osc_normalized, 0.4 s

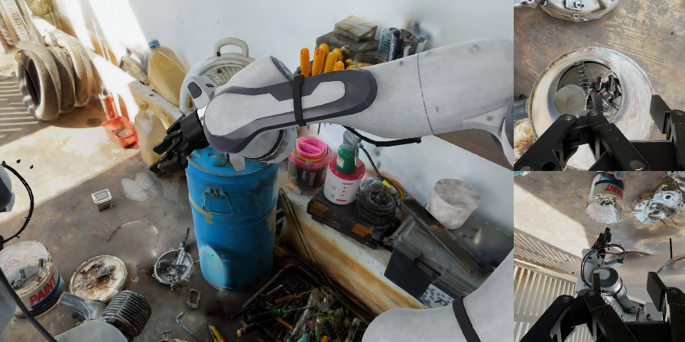R 484 189 650, 9 75 -65, -99 0 -14, 51. L 517 745 270, -17 19 -97, 49 87 8, 52. Camera -110 5 1150, 74 -4 -67, -3 -100 2

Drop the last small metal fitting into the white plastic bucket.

[0.000, 0.000, 0.000, 0.000, 0.000, 0.000, -0.15, 0.022, -0.028, 0.115, -0.063, -0.026, 0.042, -0.25]
